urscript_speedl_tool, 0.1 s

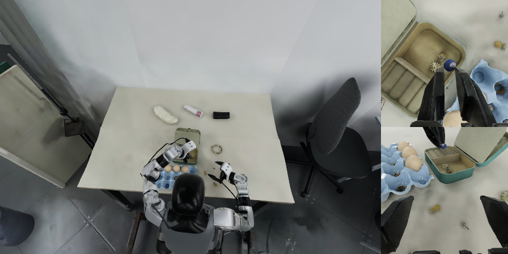R 145 1046 425, -81 31 50, 53 0 85, 82. L 8 1031 497, 45 86 26, 51 0 -86, 12. Camera 1119, 1 83 56, 100 -1 0

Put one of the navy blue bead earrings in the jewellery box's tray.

speedl(in_tool([0.000, 0.000, 0.000, 0.00, 0.00, 0.00]), a=5) # right
rq_move(0) # right
speedl(in_tool([-0.068, -0.018, 0.157, 0.04, 0.02, -0.06]), a=5) # left
rq_move(235) # left
